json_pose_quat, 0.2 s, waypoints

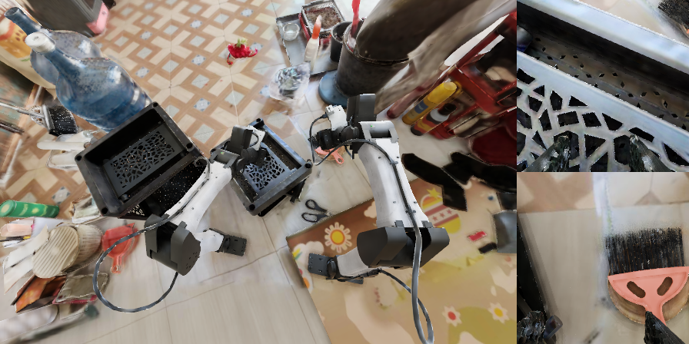R 460 -119 203, 46 26 -85, 50 -87 0, 66. L 381 117 152, 53 -33 -78, -29 -94 20, 39. Camera 89 16 777, 31 15 -94, 19 -98 -10
{"right": {"position": [0.460, -0.119, 0.203], "rotation": [0.069, -0.929, -0.249, -0.267], "gripper": 0.066}, "left": {"position": [0.381, 0.117, 0.152], "rotation": [0.142, 0.938, -0.112, 0.297], "gripper": 0.039}}

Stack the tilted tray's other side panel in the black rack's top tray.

{"right": {"rotation": [0.069, -0.929, -0.249, -0.266]}, "left": {"position": [0.381, 0.115, 0.132], "rotation": [0.140, 0.937, -0.112, 0.301]}}
